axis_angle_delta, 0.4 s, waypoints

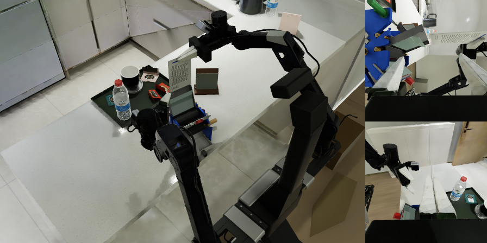R 478 -12 378, 21 98 -8, 98 -21 0, 1. L 421 106 251, 51 -85 -14, 6 -13 99, 98. Camera -235 649 1148, 48 -45 -75, -69 -73 0

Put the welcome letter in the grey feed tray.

right position: -0.1 0.3 -0.4; rotation: 0.03 -0.09 1.00 0.9; gripper: 0.0
left position: 0.0 0.0 0.0; rotation: 0.78 0.34 0.52 0.2; gripper: 9.9
